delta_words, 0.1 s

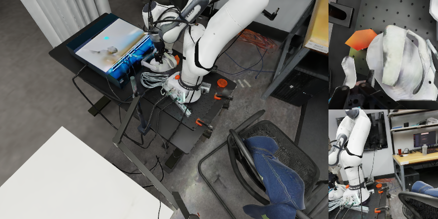R 0 859 818, 20 98 5, -37 12 -92, 88. Camera 977, 0 88 47, 100 0 0

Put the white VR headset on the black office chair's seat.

R right 0 close 1
